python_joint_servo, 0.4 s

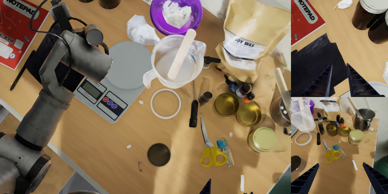R joints 49 -20 13 -142 -8 31 -87, 234 -223 132, 79 11 -60, 11 -99 -3, 103. L joints -25 7 1 -87 -19 82 32, 454 313 64, 39 41 -83, 77 -64 5, 35. Camera 183 -19 1040, 19 8 -98, 40 -92 0
right.servo_j([0.847, -0.352, 0.233, -2.477, -0.138, 0.538, -1.515])
right.gripper.move(0.103)
left.servo_j([-0.431, 0.120, 0.014, -1.523, -0.334, 1.429, 0.552])
left.gripper.move(0.035)

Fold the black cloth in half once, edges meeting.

left.servo_j([-0.583, 0.188, -0.041, -1.273, -0.265, 1.450, 0.358])
left.gripper.move(0.034)
